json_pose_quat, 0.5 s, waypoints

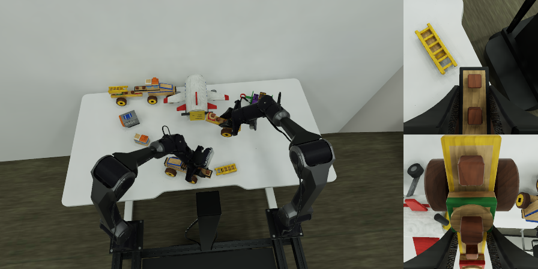R 387 -103 174, 23 66 -71, -97 23 -10, 31. L 205 -8 88, -20 -47 -86, -92 39 1, 31. Camera -145 19 1007, 50 -3 -87, -7 -100 -1
{"right": {"position": [0.387, -0.103, 0.174], "rotation": [0.324, -0.590, 0.713, 0.197], "gripper": 0.031}, "left": {"position": [0.205, -0.008, 0.088], "rotation": [0.221, 0.535, -0.803, 0.144], "gripper": 0.031}}

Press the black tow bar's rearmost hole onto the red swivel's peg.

{"right": {"position": [0.356, -0.111, 0.112], "rotation": [0.193, -0.641, 0.724, 0.166], "gripper": 0.000}, "left": {"position": [0.242, -0.022, 0.127], "rotation": [0.212, 0.577, -0.773, 0.159], "gripper": 0.000}}
